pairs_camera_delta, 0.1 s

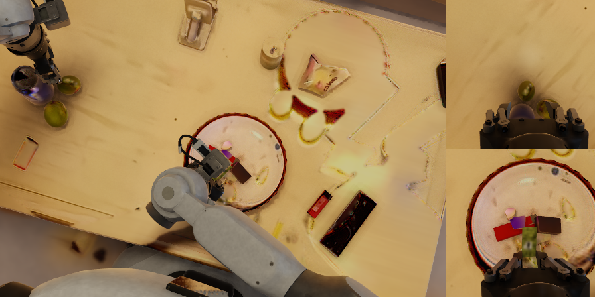R -19 65 1241, 20 -4 98, 71 69 -12, 23. L -355 -169 1173, 0 18 98, 35 92 -17, 59. Camera 1266, 0 -18 -98

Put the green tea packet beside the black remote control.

R: position x=+0 y=-1 z=-6 rotation rx=-0.1 ry=+0.0 rz=+0.0 grip=-23 | L: position x=+0 y=+0 z=+0 rotation rx=-0.1 ry=+0.0 rz=+0.0 grip=+1
